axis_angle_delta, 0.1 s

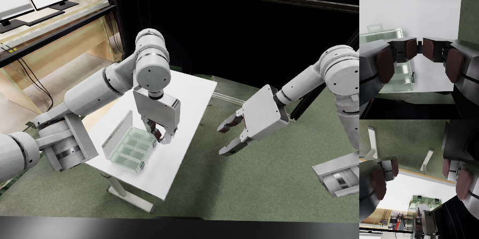R 460 -188 93, 4 42 -91, -100 9 -1, 101. L 470 79 81, 7 3 -100, -49 -87 -6, 18. Base. Head 0 50. Camera 60 -1 717, 64 0 -77, 2 -100 1

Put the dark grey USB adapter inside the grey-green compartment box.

right position: 0.0 0.0 0.0; rotation: -0.40 -0.76 -0.51 0.1
left position: 0.1 5.3 -0.5; rotation: 0.26 -0.09 0.96 5.1; gripper: 1.8
head: 0.0 -0.1
